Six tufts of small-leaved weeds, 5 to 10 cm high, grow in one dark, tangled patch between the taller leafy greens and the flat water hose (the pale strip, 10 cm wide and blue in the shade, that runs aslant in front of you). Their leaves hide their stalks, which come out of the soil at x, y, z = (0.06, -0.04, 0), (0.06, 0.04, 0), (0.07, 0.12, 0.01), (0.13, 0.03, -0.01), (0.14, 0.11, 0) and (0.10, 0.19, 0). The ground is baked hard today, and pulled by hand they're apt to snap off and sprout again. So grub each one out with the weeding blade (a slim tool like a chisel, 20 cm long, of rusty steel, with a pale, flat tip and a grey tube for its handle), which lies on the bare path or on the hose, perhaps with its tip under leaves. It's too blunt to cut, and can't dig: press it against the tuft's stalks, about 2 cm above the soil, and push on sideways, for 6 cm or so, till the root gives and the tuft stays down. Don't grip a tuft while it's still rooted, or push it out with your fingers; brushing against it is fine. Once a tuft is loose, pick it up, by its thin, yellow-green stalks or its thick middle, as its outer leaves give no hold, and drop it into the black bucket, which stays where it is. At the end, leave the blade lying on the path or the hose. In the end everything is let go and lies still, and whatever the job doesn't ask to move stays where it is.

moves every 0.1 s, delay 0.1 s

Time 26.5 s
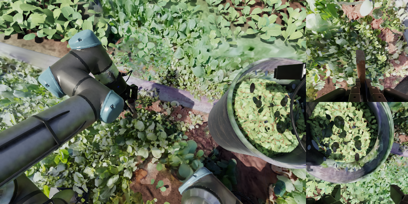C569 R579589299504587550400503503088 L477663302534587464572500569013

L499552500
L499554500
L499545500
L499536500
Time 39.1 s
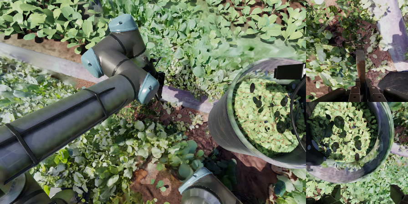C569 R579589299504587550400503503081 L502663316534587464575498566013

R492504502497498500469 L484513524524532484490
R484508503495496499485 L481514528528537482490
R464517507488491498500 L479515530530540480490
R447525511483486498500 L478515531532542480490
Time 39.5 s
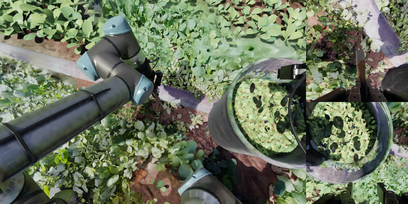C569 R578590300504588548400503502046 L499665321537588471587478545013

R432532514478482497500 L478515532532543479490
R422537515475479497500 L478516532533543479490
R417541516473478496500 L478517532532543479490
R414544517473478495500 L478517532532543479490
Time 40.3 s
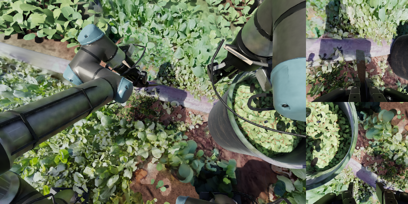C569 R543608307499599511405503469044 L488673336554583487574446460013

R431574520481487494500 L478517531533544479490
R436580520484489494500 L478516532533543479490
R440585521486491494500 L478518532533543478490
R443588522487492494500 L478519531532543478490
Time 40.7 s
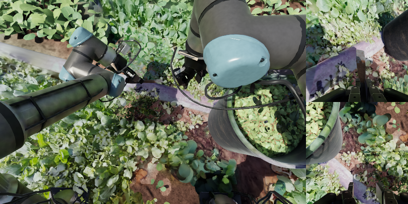C569 R526626312504600494409501458044 L482676344563577487543452423013

R445590522488493493500 L479523531532543478490
R446590522488494493500 L478526531532543478490
R447591522488494493500 L479539530532542479490
R448591521488494493500 L479550530532542479490
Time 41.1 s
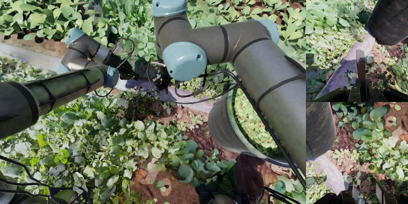C569 R513647317510598484412501453044 L477682351570569482503472404013

R452595518489494494500 L483566523524532484490
R456598514489494494500 L488577516517523488490
R470601504492495496500 L493576510510513493490
R482603495494497497500 L496572505505507496490
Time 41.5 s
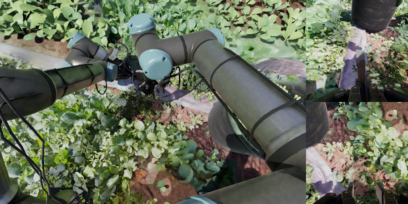C569 R501669322516596475414501448044 L473696357574563475473494404013

R494595488496498498500 L499557502503503498490
R503586482497499498500 L500544501
R506567483 L500532500
R506550486 L500524500
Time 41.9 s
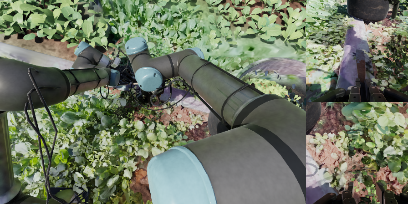C569 R498692320518594472416500446044 L472710358574562475469498405013

R505532490 L500516500
R503519494 L500510500
R502511496 L500506500
R501506498 L501503500
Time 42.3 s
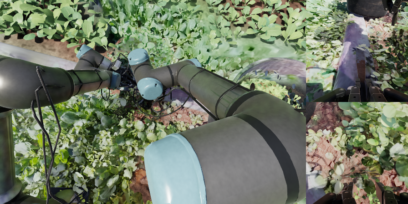C569 R499701317519594471416500446044 L472714358574562475469499405013

R501503498
R501502499
hold
hold
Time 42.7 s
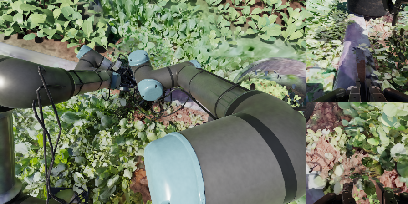C569 R499702317519594471416501446044 L472715358574562475469499405013

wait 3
R500506499 L500500500499501500521
R501513497500501501500 L500499500499501500521
R502526494501503501500 L498492500500501500521
R503538492501504501500 L497485500500500500521
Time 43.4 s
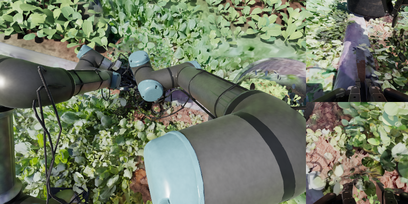C569 R500704317519594471416500446044 L472715358574562474468499405018

R503540491501504501500 L495472501500500500510
R504539491500503500500 L492460502
R503532491 L492461502
R503525493 L493465502
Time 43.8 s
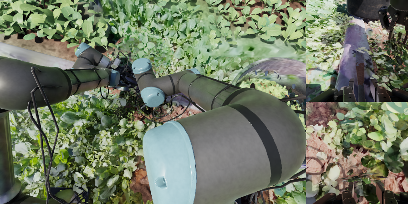C569 R501713315518594471414500449044 L471710358574562474468498405033

R502517495 L495475501
R501510497 L497483501
R500505498 L498489500
R500502499 L499493500
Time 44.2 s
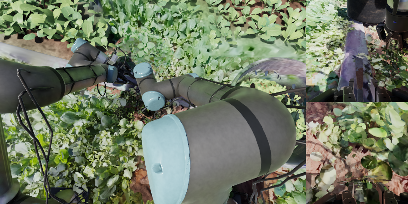C569 R501717313518594471414500449044 L470704359574562474468498405033

L499495500
L499496500
L499497500
L499498500
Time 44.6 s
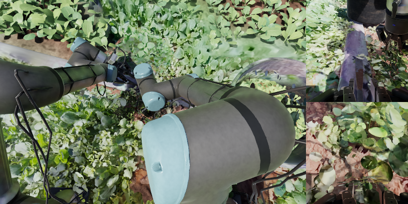C569 R501718313518594471414500449044 L470703359574562474468498405033

hold
hold
hold
R500500500500500500460
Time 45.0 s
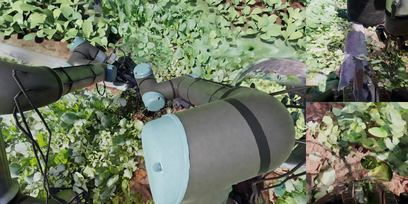C569 R501718313518594471414500449044 L470702359574562474468498405033

R500499500500500500460
R500500500500500500460
hold
R500500500500500500469
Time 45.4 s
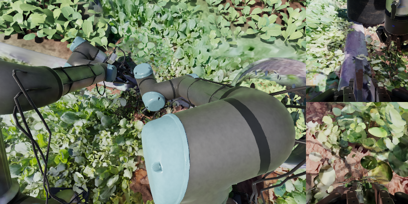C569 R501718313518594471414500449024 L470702359574562474468498405033

R500500500500500500484
R500500500500500500485
R500500500500500500485
hold
R498492503 L495494501
R497483505 L490486503
R492459513 L476466507
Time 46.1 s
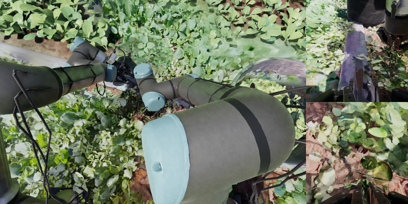C569 R501718313518594470414500450015 L470702359574562474468498405033

R488437521 L463447511
R490414523 L446434509502501504500
R493398523 L434426505504501507500
R505389514 L422427496506503512500
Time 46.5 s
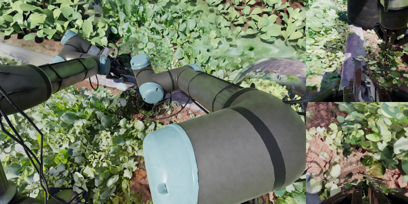C569 R499705317518594470414500450015 L462692361574562474468498405033

R515384506 L414430489508504516500
R529384495 L408434481509504520500
R539385487 L405437477510505523500
R546387481 L403440474511505524500
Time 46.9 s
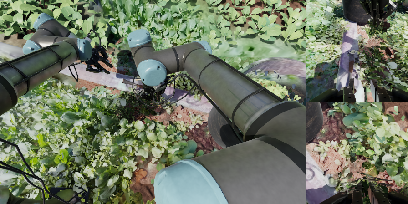C569 R502678319518594470414500450015 L442676359565572476466500406033

R550388478 L402441472511505525500
R553389476 L401442471511505526500
R555390475 L401442471511505526500
R558395476 L403443471511505525500
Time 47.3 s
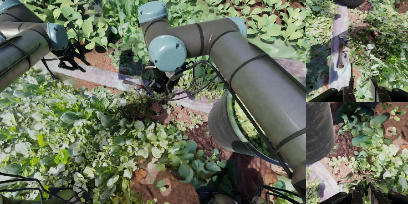C569 R513651315517594470414500450015 L419662353547586481462501408033

R560400477 L404444472511505525500
R557413481 L414449474510505522500
R554425484 L424455477509505520500
R553437486 L441465482507504516500
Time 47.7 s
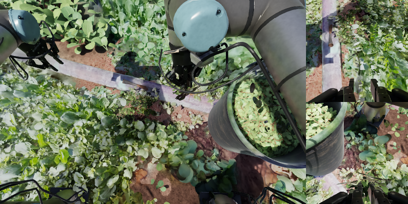C569 R527627309517594470414500450015 L396649347528595488458501409033

R553445488 L455473486505503512500
R568453486 L471482491503501508500
R583458484 L483489494502501504500
R598474481 L491493496
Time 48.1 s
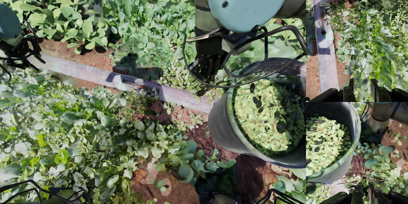C569 R541613306517594470414500450015 L384642343517598491455500411033

R609488479 L496496498
R614502477 L498497498
R617512477 L499498499
R616517477
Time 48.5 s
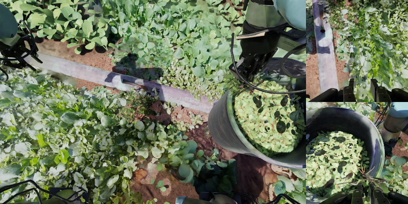C569 R566609302517594470414500450015 L383641343516598492455500411033

R614519477
R601518479
R589516481
R568513485
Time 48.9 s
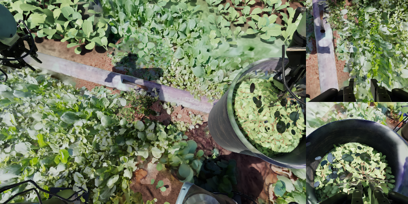C569 R593613297517594471414500450015 L383641342516598492455500411033

R551509489
R533506493
R520504496
R511502498
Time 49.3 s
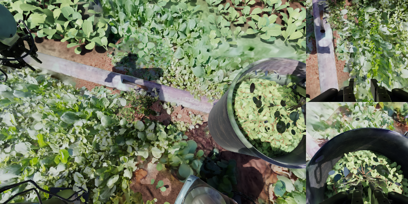C569 R606616294517594471414500450015 L383641342516598492455500411033

R506502499
R503501499
hold
hold
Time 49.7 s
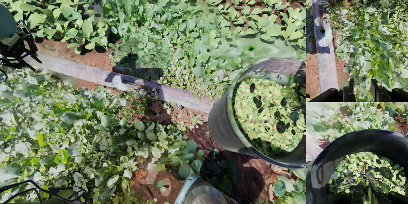C569 R608616294517594471414500450015 L383641342516598492455500411033

hold
hold
hold
R499500500500500500529
R499499500500500500529
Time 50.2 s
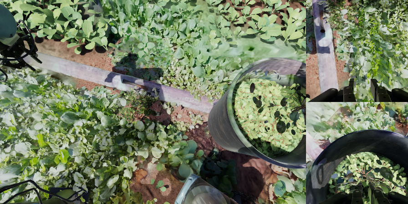C569 R609616294517594471414500450015 L383641342516598492455500411033

R499500500500500500529
R499500500500500500529
R492498502500500500522
R484497503500500500506
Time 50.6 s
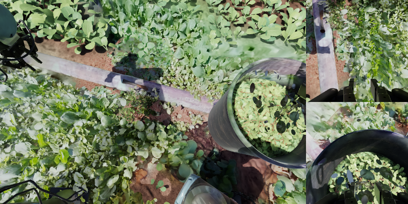C569 R608616294518594470414500450041 L383641342516598492455500411033

R462492508
R442488512
R421483516
R406481518
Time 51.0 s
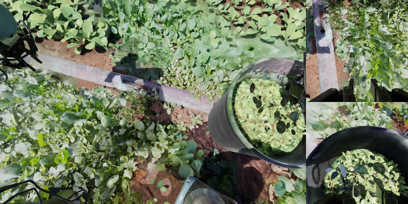C569 R601615295517594470414500449044 L383641342516598492455500411033

R396479519
R391478520
R388482521
R386486521
